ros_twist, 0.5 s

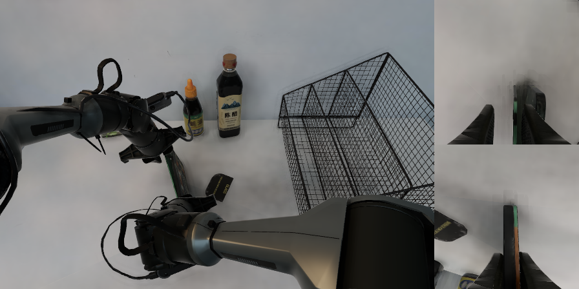R 317 98 44, 66 -2 -75, -27 93 -26, 10. L 439 159 77, 37 -9 -93, 32 -92 22, 17. Camera 16 21 556, 69 1 -73, 0 -100 -2

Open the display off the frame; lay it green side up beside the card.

right_twist: {linear: {x: -0.001, y: -0.005, z: 0.003}, angular: {x: 0.17, y: 0.05, z: 0.01}}
right_gripper: {position: 0.004}
left_twist: {linear: {x: -0.012, y: -0.008, z: 0.002}, angular: {x: 0.13, y: 0.05, z: 0.10}}
left_gripper: {position: 0.017}
